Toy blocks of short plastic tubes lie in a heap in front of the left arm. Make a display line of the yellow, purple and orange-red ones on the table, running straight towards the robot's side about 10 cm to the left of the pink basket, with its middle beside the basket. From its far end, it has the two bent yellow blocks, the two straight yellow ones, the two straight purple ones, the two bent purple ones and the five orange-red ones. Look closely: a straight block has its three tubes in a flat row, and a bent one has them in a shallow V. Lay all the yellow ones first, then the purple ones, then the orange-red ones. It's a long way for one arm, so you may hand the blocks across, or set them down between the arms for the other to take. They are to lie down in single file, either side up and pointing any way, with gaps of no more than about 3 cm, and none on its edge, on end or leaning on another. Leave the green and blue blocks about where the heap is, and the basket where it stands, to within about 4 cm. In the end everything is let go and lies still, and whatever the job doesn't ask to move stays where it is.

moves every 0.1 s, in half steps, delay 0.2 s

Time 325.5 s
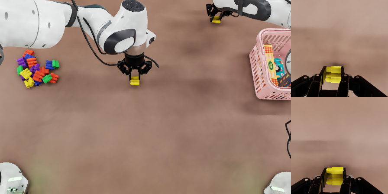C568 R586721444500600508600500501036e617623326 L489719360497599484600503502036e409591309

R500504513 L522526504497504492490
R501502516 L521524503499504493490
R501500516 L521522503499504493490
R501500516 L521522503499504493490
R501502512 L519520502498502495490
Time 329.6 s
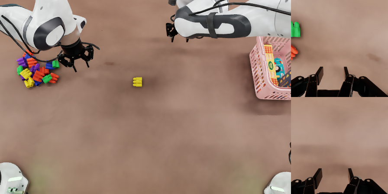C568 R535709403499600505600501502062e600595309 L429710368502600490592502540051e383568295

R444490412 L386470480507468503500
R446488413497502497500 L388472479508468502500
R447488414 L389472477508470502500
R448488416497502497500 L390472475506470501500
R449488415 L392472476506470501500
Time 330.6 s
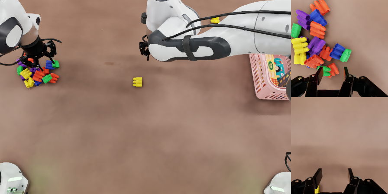C568 R508709378498600503600502502062e590594302 L393709370501600496577502564051e374563288

R453488421496502494500 L401476476506480501500
R467488438496502494500 L425476476504484500500
R471490449 L434478476504488500500
R477492459 L443478476504490500500
R478496461 L447480476504490500500
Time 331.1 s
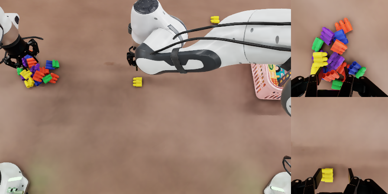C568 R498709367499600501600501502062e586594299 L377709370500600498569502572051e371562286

R480498462 L450480475504492500500
R487498470 L461478475504494500500
R489504475 L467482476503494499500
R492506479 L472484476
R492510479 L472488476
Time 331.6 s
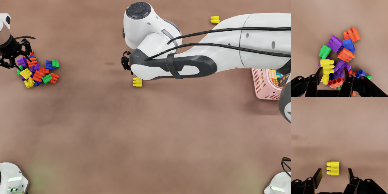C568 R494709362499600501600501502062e584594297 L371709371500600498567501574051e369562286

R490512478 L472490476
R489512477 L471494478503494499500
R488512479 L471496478503494499500
R492508483 L477494478503494499500
R494504489 L481492480
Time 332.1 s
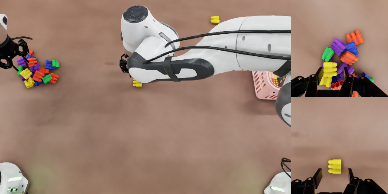C568 R492711360499600501600501502062e583595297 L368709370500600499566501575051e369562286

R500500491 L485492480
R501498494 L487492481
R502498492 L487492481
R502500492 L487490481
R502500492 L488490483
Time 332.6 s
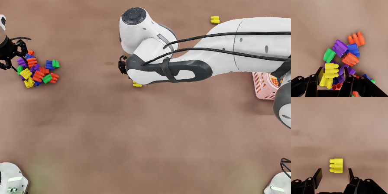C568 R492711360499600500600501501062e582596297 L367710370500600499566501575051e368562286

R503500495 L493488486
L498486490
R503500503 L503486495
R503500503 L503490497
R503500503 L503496499
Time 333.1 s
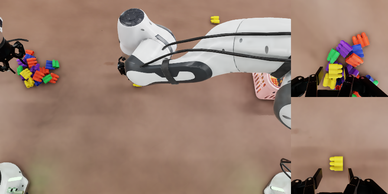C568 R492711358501600500600499501062e582596297 L366709368500600500564500576051e368561285

hold
L502504501
L502504501
L502504501
L502504501
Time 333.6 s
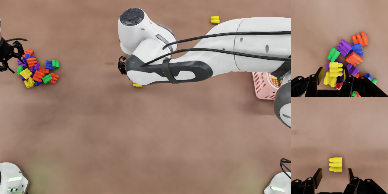C568 R492711359501600500600499500062e582596297 L366708367500600500565500576051e368561283

L502504501
L502504501
L502504501
L502504501
L501504503
L501504503
L503504503
L503502503
L503502503
L500502504
L500500504
L499500506
L499500506
L500500504
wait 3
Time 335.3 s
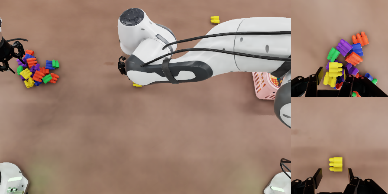C568 R492711359501600500600499501062e582596297 L366709368500600500565500576051e368561284

hold
R499514502502502501500 L500512504502502501500
R500528504 L499524511
R497544505 L499536513
R497554507 L500544515504504500500
R494552508505504503500 L499546513
R493548510505504503500 L499542511
R492536507504504502500 L499532502
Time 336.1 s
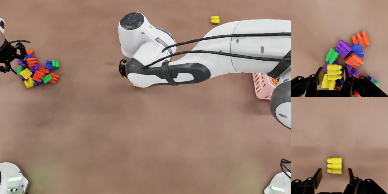C568 R493718358501600500600499501062e581598298 L366715369500600500565500576051e368563288

R492526503501504503500 L500524496500500500500
R491514505 L499512497
R488506508 L500504500
R488502508
R487500509
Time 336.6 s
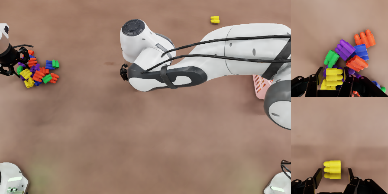C568 R493722357502600499600498501062e581601299 L366719368500600499566501575051e368565292

R488502508
R488502508
R490502507
R493502506
R495502502500502500460 L500500500502500501460
R497502501500500500460 L499500497502500501460
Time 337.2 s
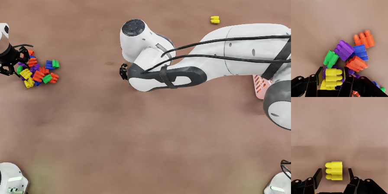C568 R492722359500600500600500499061e580601299 L366718368500600499566500575050e368565292

R498500499500500500460 L499500497500500500460
R501500498500500500460 L500502496500500500464
R502500496498500499464 L500502496500500500464
R502500496498500499464 L500502496500500500464
R502500496498500499464 L500502496
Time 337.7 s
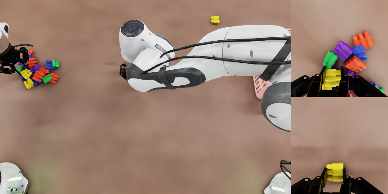C568 R491723359501600501600499499036e580602299 L366718369500600500566500575036e368565292

L500500496
L500500496
L500500496
L500500496
R501490498 L500494496
R501482498 L500486496
R501464498 L500472496
R503446499 L500456496
R503424497 L500436496
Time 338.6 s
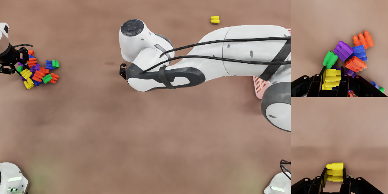C568 R491722359501600500600499499036e580601299 L366718369500600500566500575036e368564291

R507404494 L499416493
R508394493 L499404493
R509390491 L500398491
R510420489 L500420491
R511450490 L500444491
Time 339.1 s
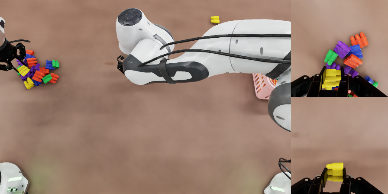C568 R490709360501600501600499497036e581597297 L366709369500600500566500575036e368562286

R511478490 L499468488
R511494490 L499482488
R511496490 L498486490
R511496490 L499484493
R510494492 L498482495
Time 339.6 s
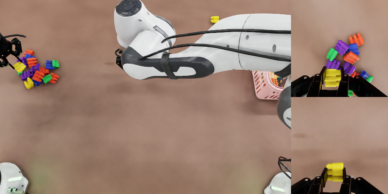C568 R490703360501600501600499497036e582594295 L366704369500600501566499576036e368559280

R508492493 L499484497
R509490495 L498488499
R508490497 L498494499
R507492499
R503496499 L498504499
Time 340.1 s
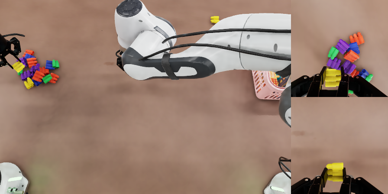C568 R491703359501600500600499499036e583593295 L366702368500600500566500576036e368559279

L498506499
R498504499 L498504499
R497504501 L499504502
R497504503 L498502504
R497502503 L498502504
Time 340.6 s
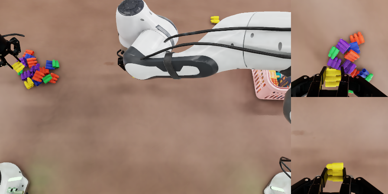C568 R492702358501600500600499500036e584592295 L366702368500600500566500576036e369559278

R497502503 L498502504
R497502503 L498502504
R497502503 L498502504
R497502503 L498502504
R497502503 L498502504
R497502503 L498502504
R497502503 L498502504
R497502503 L498502504
R513504515 L522504501500504500490
R530506525 L546506501
R551506537 L572506501500510500490
R568508545 L591508498500512500490
R576508546 L601510496500512500490
R581504544 L601512496500512500490
R581498540 L599512495500512500490
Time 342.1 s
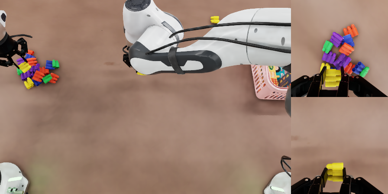C568 R499704365501600499600499499036e587591297 L377702368501600500570500571036e370559278

R581496535 L597512496500514500490
R582494533 L596512498502514501490
R582494533 L597512501501514503490
R582496533 L598512503499516502490
R582496533 L597512505499518502490
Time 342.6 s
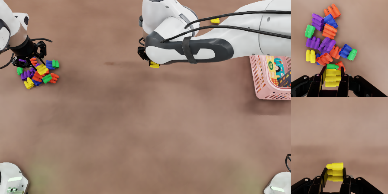C568 R514705375501600499600499499036e593589301 L396703365501600500578499563036e374559279

R582496533 L596512507499520502490
R579496534 L595512509501520503490
R579496534 L596512507500520504490
R579496534 L596512507500520504490
R579496534 L597512505498520504490
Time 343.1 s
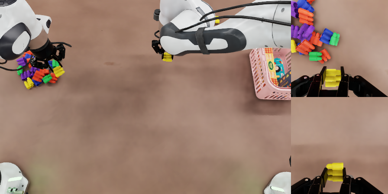C568 R526706382501600499600499499036e598588303 L412704365502600500585499553036e378561282

R579496534 L597512505498520504490
R579496534 L595512504498520504490
R577496534 L596512503498522504490
R577496534 L596512503498522504490
R576496535 L596512503497522505490
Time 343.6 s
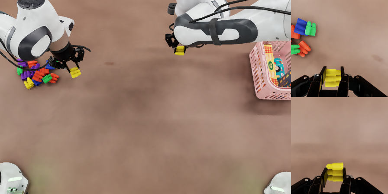C568 R540707391501600499600499499036e603587305 L430705364502600501591498541036e382563286

R576498535 L596512503497520505490
R576498535 L598512503497520505490
R574500536502496501490 L598512502498520504490
R573500538 L598512502498520504490
R573502538 L598514502498518504490
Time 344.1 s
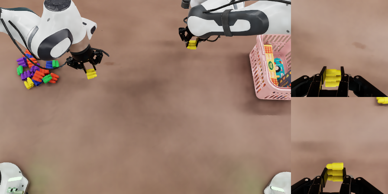C568 R554708399501600499600499499036e608587307 L447706364502600501596498527036e388566291

R571504542 L598514503497518505490
R568506543 L598514503499518506490
R567506546 L599514504499518506490
R565508550 L600514502500516504490
R563510554 L601514501498516504490
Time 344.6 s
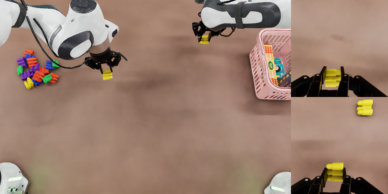C568 R568708406501600499600499500036e613588309 L464707363502600500599498515036e394571295

R565514554 L600514502498514504490
R565518554 L600516502500514504490
R560526552 L598524503500512504490
R554532549 L593528504499510506490
R536528537 L569528503499506506490
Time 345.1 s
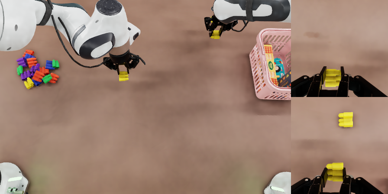C568 R582710415501600500600499500036e617591313 L483708362502600500600498504036e402578300

R520534527 L552538507500504504490
R509538519 L536542508
R501536516503498499490 L525542507
R500534515 L519540507
R500530513 L516536508
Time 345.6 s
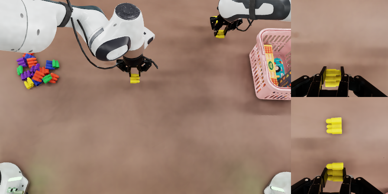C568 R586716417500600499600500499036e619595316 L490714362502600499600498501036e407584303

R502526514 L515534507
R502522514 L514530509
R502516514 L512524508
R503516512 L513522506
R501518512503496499490 L511522505
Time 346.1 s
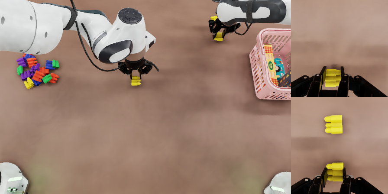C568 R586719417500600500600500499036e618597317 L490718362501600498600499501036e408587305

R499520511 L511524505
R499518511 L511522505
R501514512 L511518505
R501508512 L511514505
R501504512 L511510505
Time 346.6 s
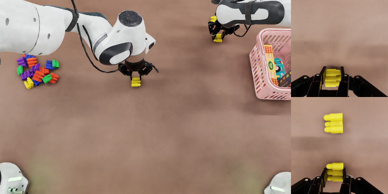C568 R586722417500600499600500500036e618598317 L490721362501600498600499501036e409588306

R501504512 L511508505
R501502507 L509504504
R500502504 L504502502
hold
hold
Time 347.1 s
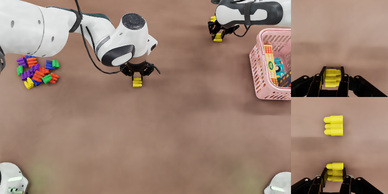C568 R586722419500600501600500501036e618599318 L492722362501600500600499501036e410589306

hold
hold
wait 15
R501498498498502499515 L496498498499502502515
R501494498498502499515 L496496498499502502515
R501494498498502499515 L496496498499502502515
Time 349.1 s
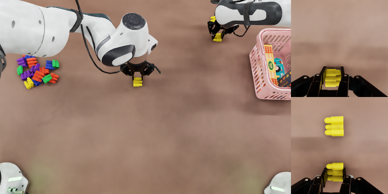C568 R586722419500600501600500501036e618599318 L492722362501600500600499501036e410589306

R501494498498502499508 L500494500500502500510
R498474499 L506472501
R498456499 L507450499
R488432492 L493426497
R480412482 L478410494
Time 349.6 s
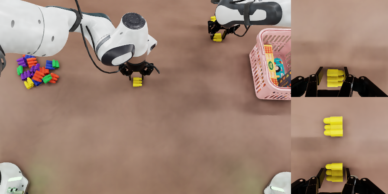C568 R586722420501600501600499501051e618598317 L491721363499600500600501501051e409588306

R459414465497500501511 L451418491499508497500
R439426450497500501511 L428436484499512497500
R425448434497502501510 L412460477497516497500
R421468424496504500500 L407474472495518496500
R423480420496506500500 L411482472496520494500
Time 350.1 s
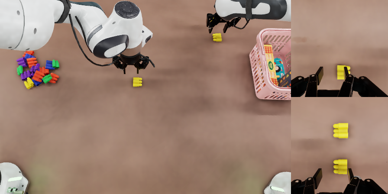C568 R580711418501600502600499503062e616594314 L481710364497600501600503498051e403581302

R425484423496506500500 L416484472497520492500
R427484429 L420484474498520490500
R428482431 L421484475498522490500
R427480433 L421482475498522490500
R427480433 L421480476499522488500
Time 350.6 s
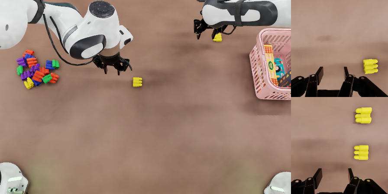C568 R565711408501600500600499503062e611591311 L462710362496600500599504485051e394573298

R427480433 L422480477501524489500
R429482434 L422478479501524489500
R429482434 L421478481500524491500
R430482437 L421478481500524491500
R430482437 L422478483502526490500
